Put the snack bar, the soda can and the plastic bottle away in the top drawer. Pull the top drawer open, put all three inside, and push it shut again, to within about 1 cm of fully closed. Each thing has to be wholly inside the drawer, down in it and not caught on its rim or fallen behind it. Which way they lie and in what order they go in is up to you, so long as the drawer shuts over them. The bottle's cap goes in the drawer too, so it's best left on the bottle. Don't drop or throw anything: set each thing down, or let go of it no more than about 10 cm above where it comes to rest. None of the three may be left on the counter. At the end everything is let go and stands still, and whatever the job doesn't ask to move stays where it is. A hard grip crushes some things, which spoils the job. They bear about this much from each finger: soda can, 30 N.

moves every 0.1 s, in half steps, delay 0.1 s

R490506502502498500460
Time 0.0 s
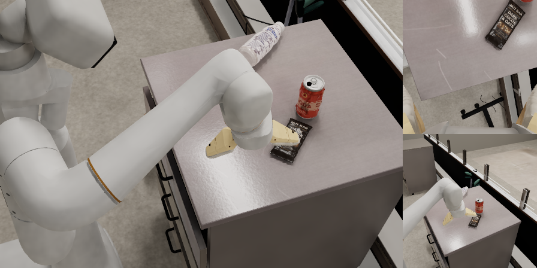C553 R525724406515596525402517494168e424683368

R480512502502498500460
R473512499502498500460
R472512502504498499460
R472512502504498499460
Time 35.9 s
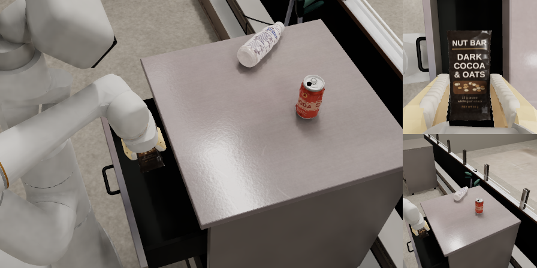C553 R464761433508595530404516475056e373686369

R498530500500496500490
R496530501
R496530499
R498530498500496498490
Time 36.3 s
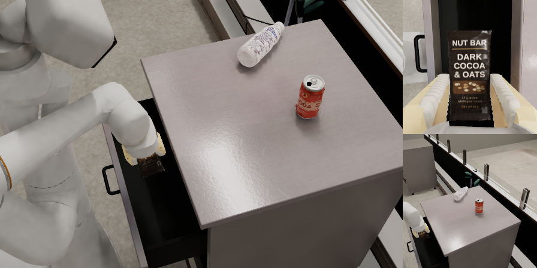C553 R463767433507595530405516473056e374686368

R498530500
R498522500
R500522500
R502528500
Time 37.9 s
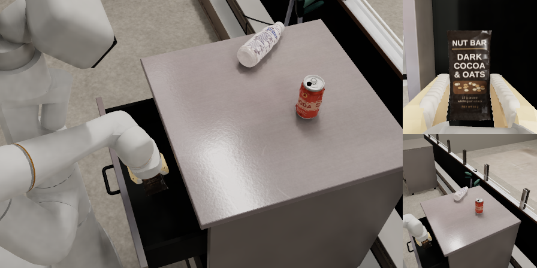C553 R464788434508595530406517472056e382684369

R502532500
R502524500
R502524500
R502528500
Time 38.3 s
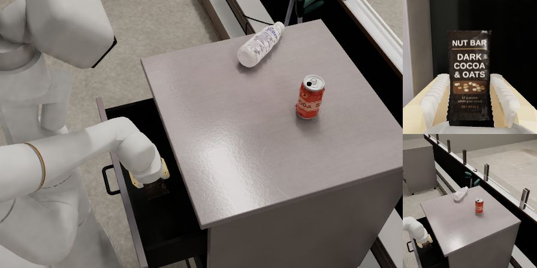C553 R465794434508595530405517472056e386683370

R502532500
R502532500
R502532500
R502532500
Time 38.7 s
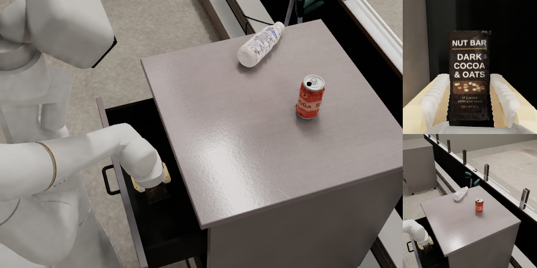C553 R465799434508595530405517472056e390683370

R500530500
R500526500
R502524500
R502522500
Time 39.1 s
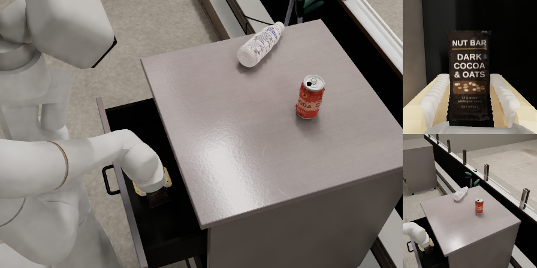C553 R466805434508595530405517472056e395682371

R500522500
R500520500
R500518500
R500516500
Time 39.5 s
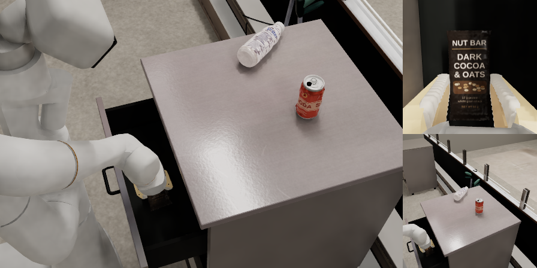C553 R466808434508595530405517472056e399682372

R500514500
R500512500
R500512500
R502512500
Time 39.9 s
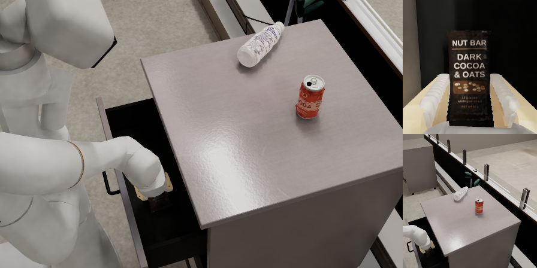C553 R466811434508595530405517472056e402681372

R502512500
R500512500
R500512500
R500512500
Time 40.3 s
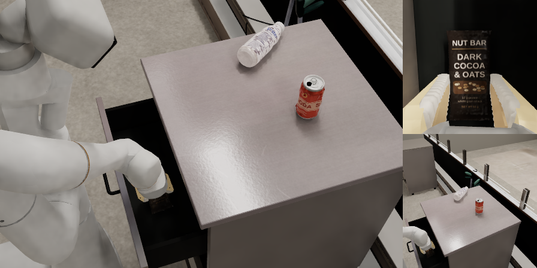C553 R467813434508595530405517472056e404681373

R500512500
R500512500
R500512500
R500510500
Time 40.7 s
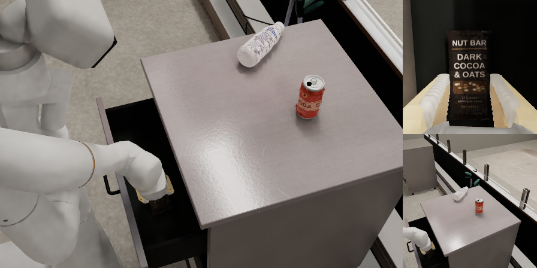C553 R467815434508595530405517472056e407681373

R500506500
hold
hold
hold
R500502500500498500517
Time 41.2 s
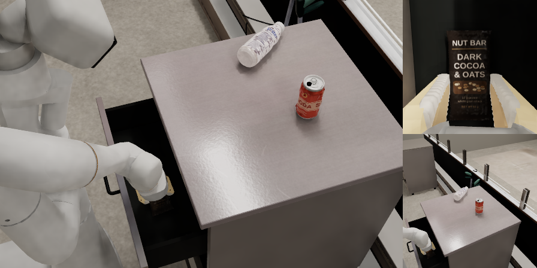C553 R467815434508595530405516472056e408681373

R500502500500498500517
R500500500500500500512
hold
hold
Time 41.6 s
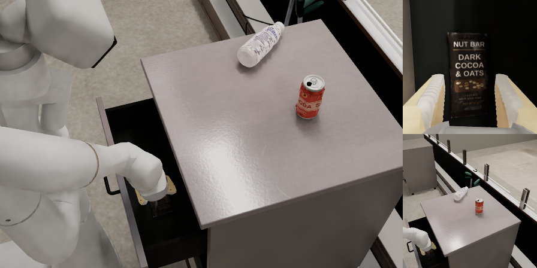C553 R467816435507595530406516471072e408681373

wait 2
R498488498
R498476498
R500468500
R500468500
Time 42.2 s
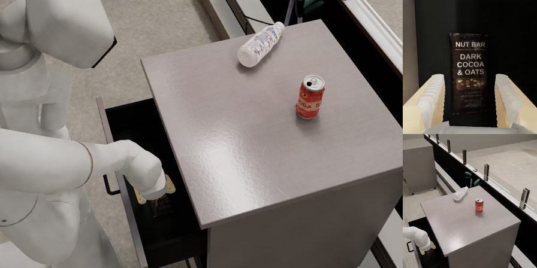C553 R466813434507595530406516471072e405681373

R500468500
R500468502
R500468502
R500468500
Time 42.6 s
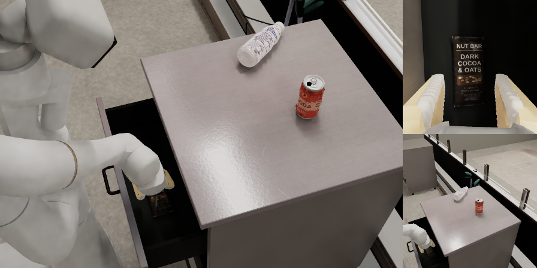C553 R466807434507595530406516471072e398682372

R500478500
R500478502
R498472500
R498468500
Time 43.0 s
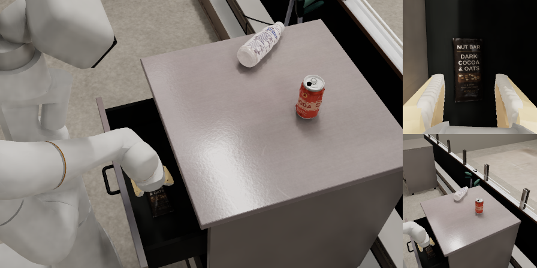C553 R465802434507595530406516471072e393682371

R500468500
R500468502
R498468502
R498468500
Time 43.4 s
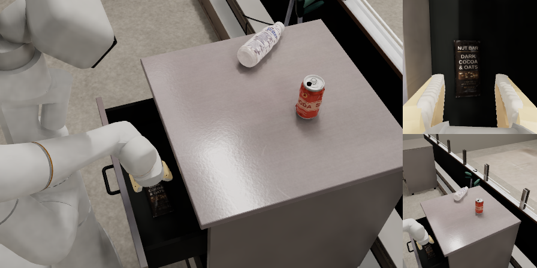C553 R465796434507595530406516471072e388683370

R500468500
R500478500
R500478502
R498472500
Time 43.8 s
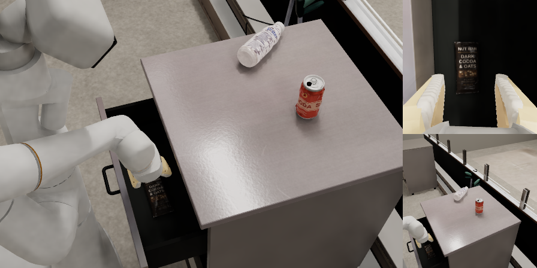C553 R464791434507595530406516471072e384684370

R498468500
R500468500
R500468502
R498468500
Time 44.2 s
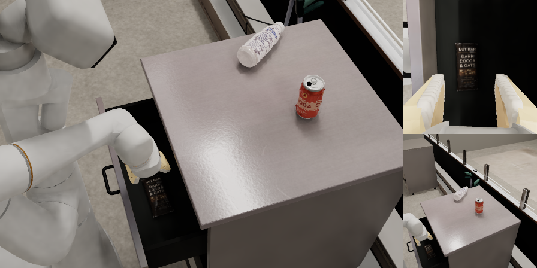C553 R464785433507595530406516471072e380685369

R498468500
R500468500
R500478500
R500478500
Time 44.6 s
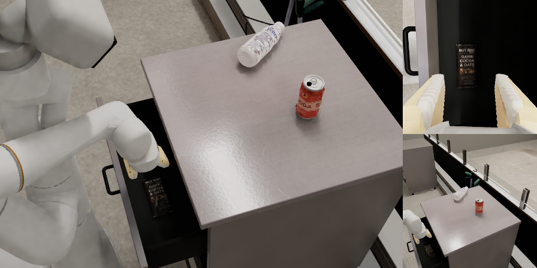C553 R463780433507595530406516471072e377685369

R500474500
R502470500502502500500
R502468500
R500468500
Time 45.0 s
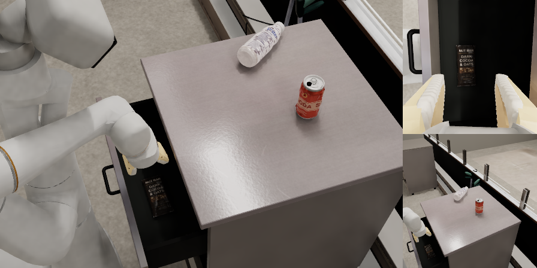C553 R463775433507595530405516472072e376686368

R500468500502502500500
R500468500
R500468500
R500478500
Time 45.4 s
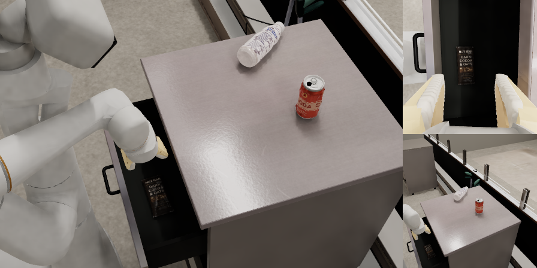C553 R463769433507595531405516473072e374686368

R504478499504504499500
R506474499506508499500
R506470499506508499500
R506468499504506499500
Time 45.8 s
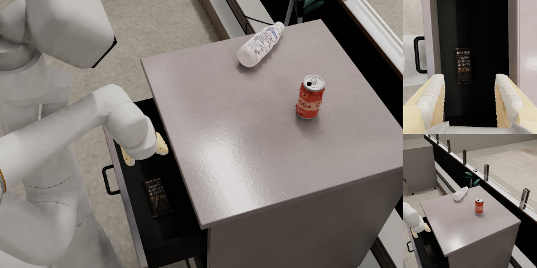C553 R464764433508594533404517476072e372687368

R506468501504506499500
R506470499506506499500
R506470499506506499500
R506468499506506499500
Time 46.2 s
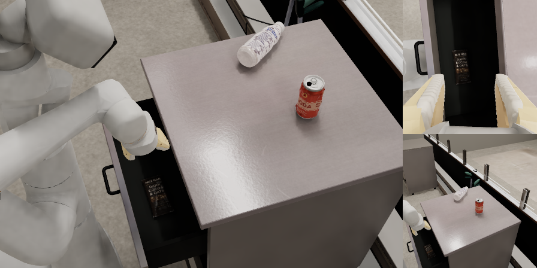C553 R465758433510593536404518480072e370687368

R504478499504506499500
R511482502504506499506
R517480505506508501506
R523480504506508501500
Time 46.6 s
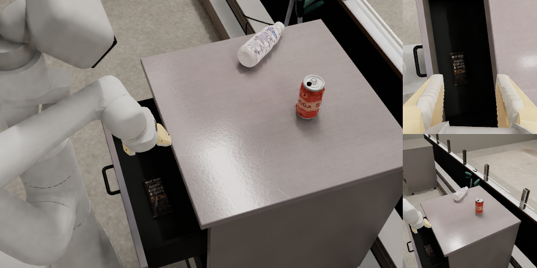C553 R466753433512592538403519485076e369687368

R525482503506508501500
R525482503508510500500
R525480503508510498500
R523480504508508498500
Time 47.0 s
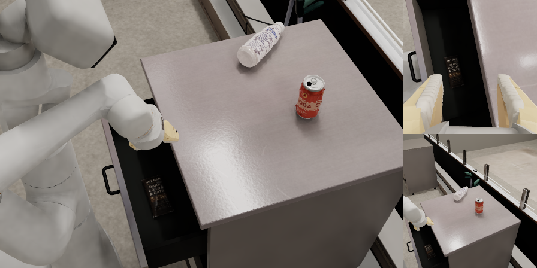C553 R471750434514590542402520492077e372686368

R519484502506506499500
R521490504504508501508
R526490507506508501508
R528492507506506501505
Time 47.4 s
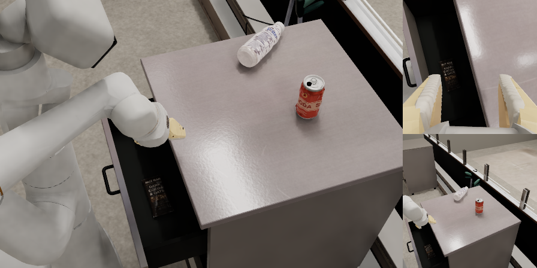C553 R475747435517588545402520497083e374685368

R530492506506508501500
R530492506506508499500
R530492506506508499500
R530492506506508499500
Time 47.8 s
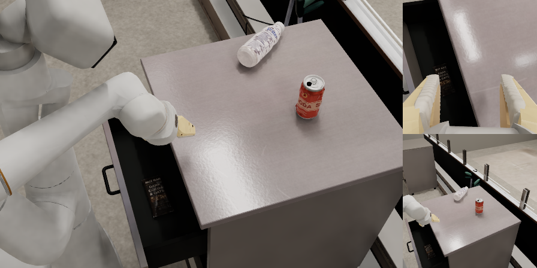C553 R481745436520586548402521503085e377684369

R523494504504506501500
R523494504504506501508
R527492505506506499508
R530492506506506499505
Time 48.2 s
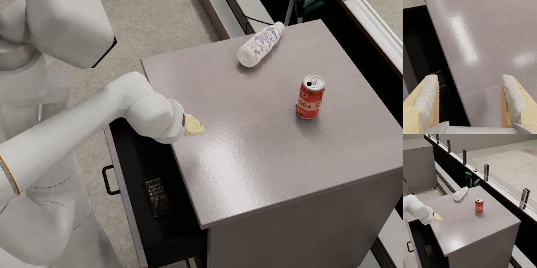C553 R485744437522584550402520508091e381684369

R529492504506508501500
R530492506506508501500
R532492506506508499500
R530492506506506499500
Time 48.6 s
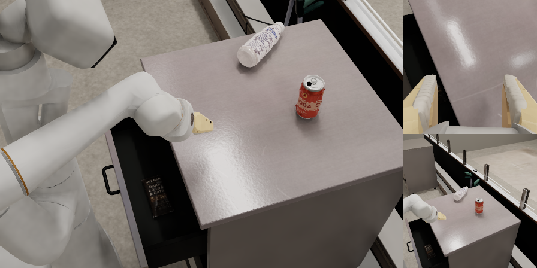C553 R491742438525582552403520514093e385683368

R523494504504506501500
R523494504504506501508
R527492505506506499508
R530492506506508499500
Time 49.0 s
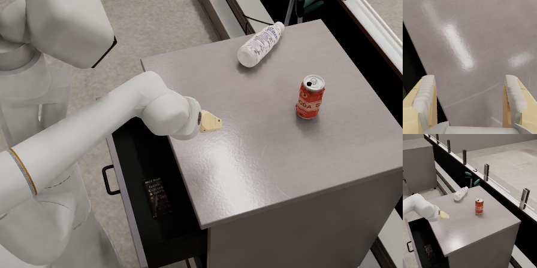C553 R496741440527580554404520519099e388682368

R530492506506508501500
R530492506506506501500
R532492506506506499500
R530492506506508499500
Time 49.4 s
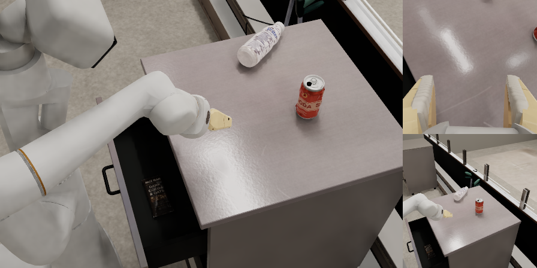C553 R502739441530578555405519524101e392682368

R522494506506506501500
R524494506506504501505
R528492507506506499505
R530494508506508499500
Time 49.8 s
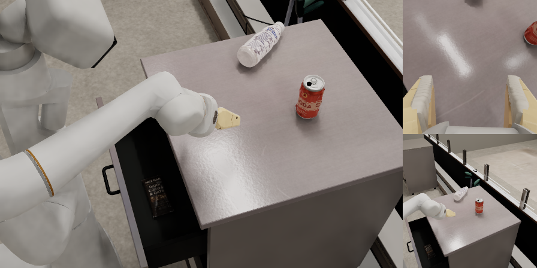C553 R507738442533575557406518529104e395682368

R528494509506506501500
R529494511506506501500
R530494508506508499500
R530492508506506499500
